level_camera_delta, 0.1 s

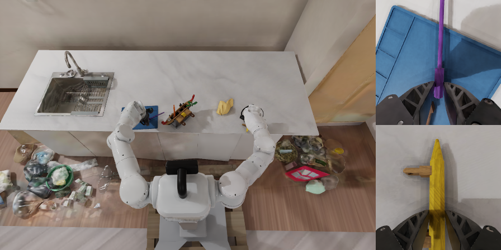R 425 1333 752, 20 94 28, 92 -8 -38, 20. L -328 1328 779, 6 96 26, 47 21 -86, 12. Camera 1351, -2 88 48, 100 2 0

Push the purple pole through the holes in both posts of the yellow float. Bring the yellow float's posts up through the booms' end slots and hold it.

R489481500504501504480 L502472491500499500488
